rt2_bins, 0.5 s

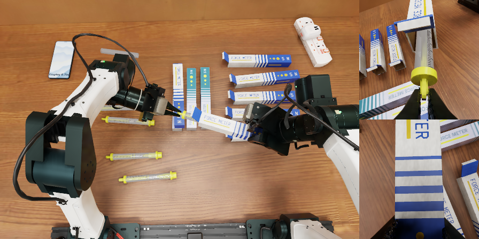R 247 -167 161, 17 47 -87, 94 -34 0, 32. L 321 39 146, -22 -90 -37, -92 31 -22, 7. Camera 68 26 801, 34 0 -94, -3 -100 -1

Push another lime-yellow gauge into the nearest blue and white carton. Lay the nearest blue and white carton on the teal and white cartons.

0 128 128 128 128 128 128 179 125 119 130 127 138 127 245
